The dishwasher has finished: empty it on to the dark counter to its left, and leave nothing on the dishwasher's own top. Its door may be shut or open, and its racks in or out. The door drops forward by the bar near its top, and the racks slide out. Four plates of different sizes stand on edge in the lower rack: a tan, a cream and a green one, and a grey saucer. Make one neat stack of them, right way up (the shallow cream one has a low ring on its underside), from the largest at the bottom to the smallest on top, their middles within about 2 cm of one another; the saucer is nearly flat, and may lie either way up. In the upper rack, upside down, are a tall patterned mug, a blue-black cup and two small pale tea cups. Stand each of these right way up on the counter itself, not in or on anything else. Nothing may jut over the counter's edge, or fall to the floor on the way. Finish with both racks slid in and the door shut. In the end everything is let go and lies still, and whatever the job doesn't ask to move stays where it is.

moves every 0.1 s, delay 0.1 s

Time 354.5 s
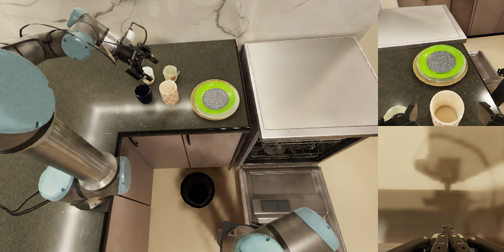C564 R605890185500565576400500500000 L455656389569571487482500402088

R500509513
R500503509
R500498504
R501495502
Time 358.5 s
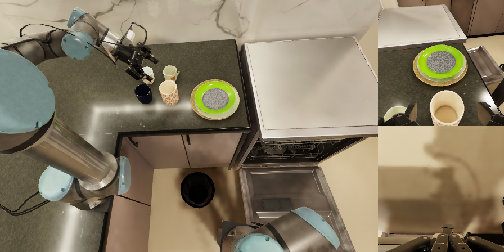C564 R605865188500565576400500500000 L455656389569571487482500402088

R501478503
R501478503
R501477503
R501476504
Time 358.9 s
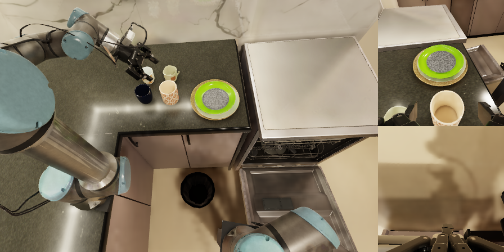C564 R605860188500565576400500500000 L455656389569571487482500402088

R501474504
R501474504
R501473505
R500473505
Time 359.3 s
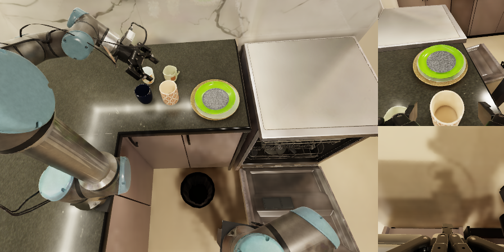C564 R605854189500565576400500500000 L455656389569571487482500402088

R501478504
R501478504
R500478505
R500476505
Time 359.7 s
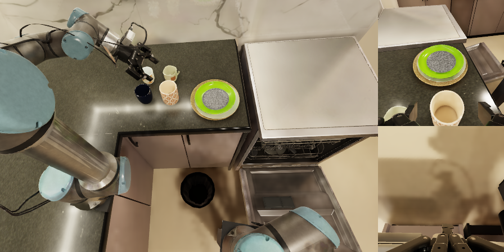C564 R605849190500565576400500500000 L455656389569571487482500402088

R500475506
R501474506
R501474506
R501473507
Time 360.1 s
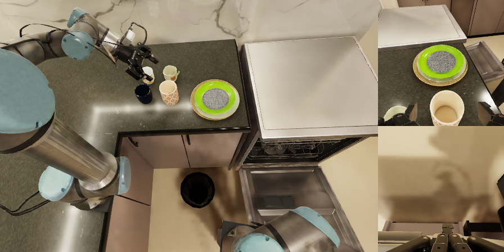C564 R605843191500565576400500500001 L455656389569571487482500402088

R501478506
R501478506
R501478506
R501477507
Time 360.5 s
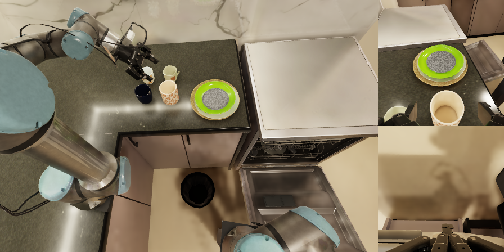C564 R605838192500565576400500500001 L455656389569571487482500402088

R501475508
R501474508
R501474508
R501474508
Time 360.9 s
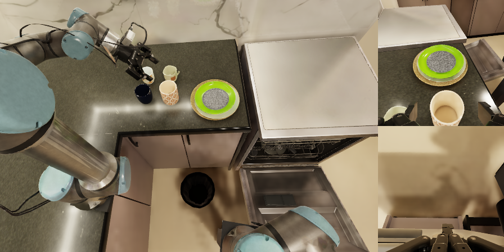C564 R605833193500565576400500500001 L455656389569571487482500402088

R501479507
R501479507
R501478508
R501477509
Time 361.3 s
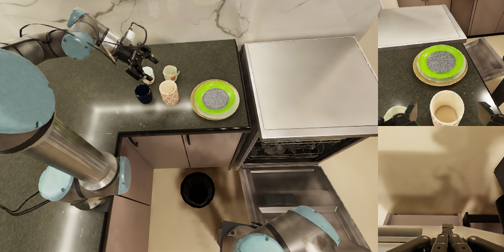C564 R605827195500565576400500500001 L455656389569571487482500402088

R501475509
R501475510
R501474510
R501474510
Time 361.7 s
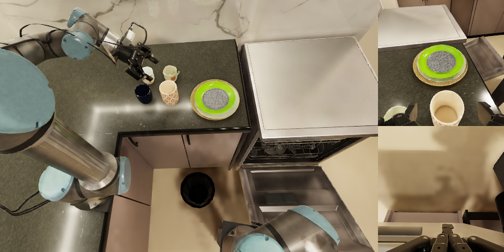C564 R605822197500565576400500500001 L455656389569571487482500402088

R501479508
R500479509
R500479509
R500478510
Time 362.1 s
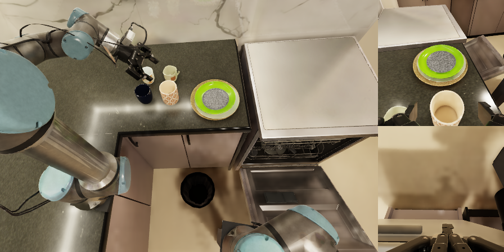C564 R605817199500565576400500500001 L455656389569571487482500402088

R500476511
R500476511
R500475512
R500475512
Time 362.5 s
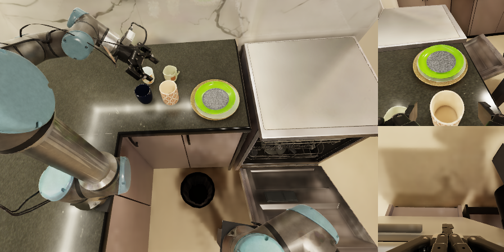C564 R605813201500565576400500500001 L455656389569571487482500402088

R500479510
R500479510
R500479511
R500478511
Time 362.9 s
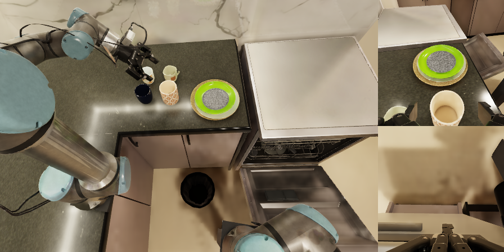C564 R605808203500565576400500500001 L455656389569571487482500402088

R500477512
R500477513
R500476513
R500476513
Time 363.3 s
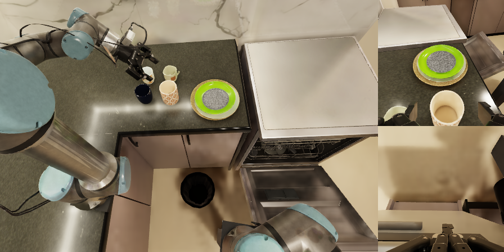C564 R605802206500565576400500500001 L455656389569571487482500402088

R500480511
R500480511
R500480512
R500479513
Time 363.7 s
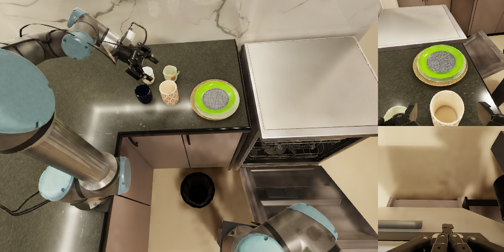C564 R605798208500565576400500500001 L455656389569571487482500402088

R500478514
R500477514
R500477515
R500477515
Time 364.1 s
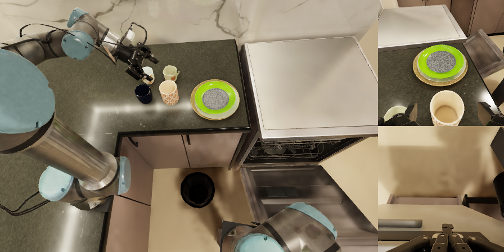C564 R605794211500565576400500500001 L455656389569571487482500402088

R500481512
R500481513
R500481513
R500480514
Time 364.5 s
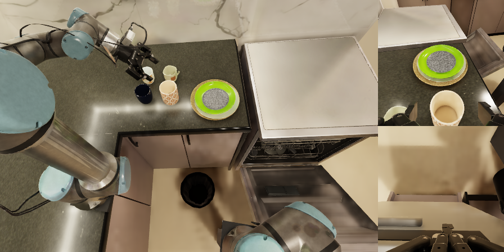C564 R605789213500565576400500500001 L455656389569571487482500402088

R500479515
R500478516
R500478516
R500478516
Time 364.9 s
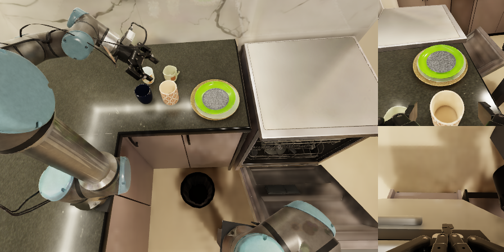C564 R605784217500565576400500500001 L455656389569571487482500402088

R500482513
R500482514
R500482514
R500481515
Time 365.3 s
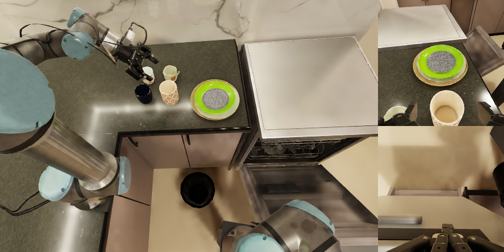C564 R605780220500565576400500500001 L455656389569571487482500402088

R500480516
R500479517
R500479517
R500479517
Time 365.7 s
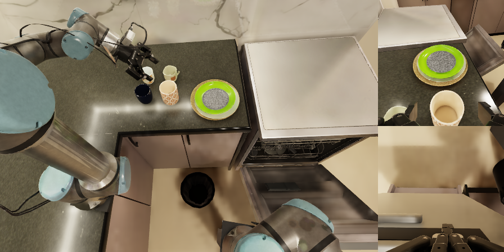C564 R605776223500565576400500500001 L455656389569571487482500402088

R500479518
R500480518
R500480518
R500480519
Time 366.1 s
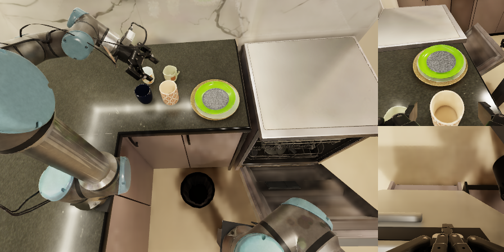C564 R605771227500565576400500500001 L455656389569571487482500402088

R500480519
R500480519
R500480519
R500480519
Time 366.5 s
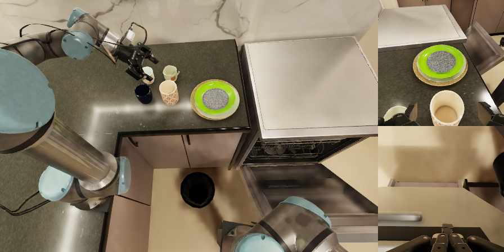C564 R605767231500565576400500500000 L455656389569571487482500402088

R500480520
R500481520
R500481520
R500481520
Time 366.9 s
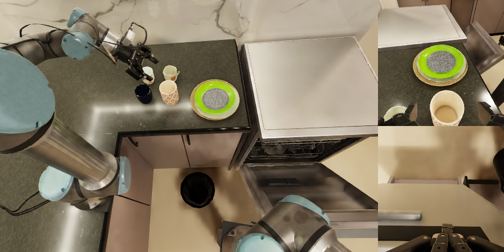C564 R605763235500565576400500500000 L455656389569571487482500402088

R499481520
R499481520
R499482520
R499482520
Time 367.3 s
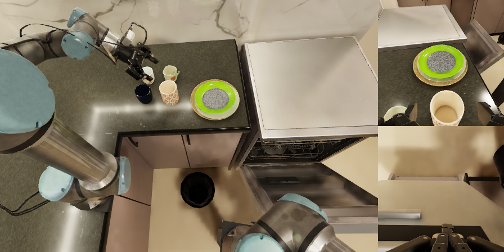C564 R605758240500565576400500500000 L455656389569571487482500402088

R499482520
R499482521
R499483521
R499483521
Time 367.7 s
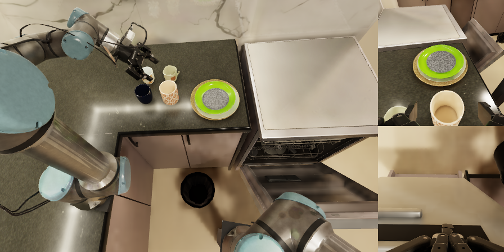C564 R605755244500565576400500500000 L455656389569571487482500402088

R499483521
R499483521
R499483521
R499484522
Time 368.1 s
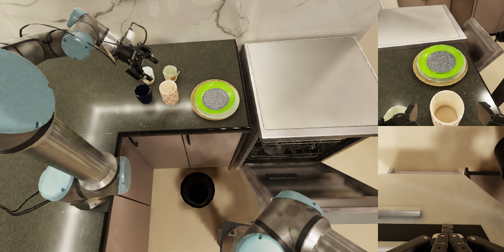C564 R605751248500565576400500500000 L455656389569571487482500402088

R499484522
R499484522
R499484522
R499484522
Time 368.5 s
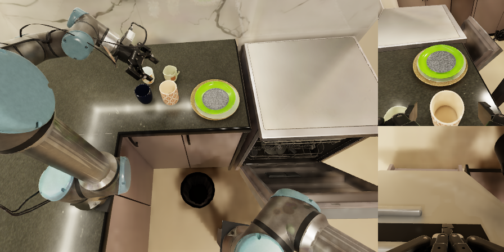C564 R605747254500565576400500500000 L455656389569571487482500402088

R499485522
R499485522
R499485522
R499485522
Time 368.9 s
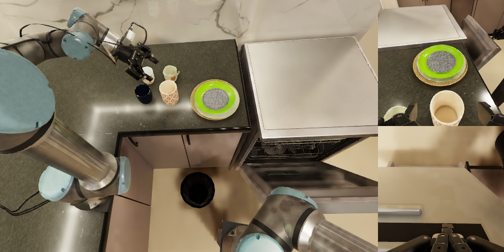C564 R605744259500565576400500500000 L455656389569571487482500402088

R499485522
R499486523
R500486522
R500486523
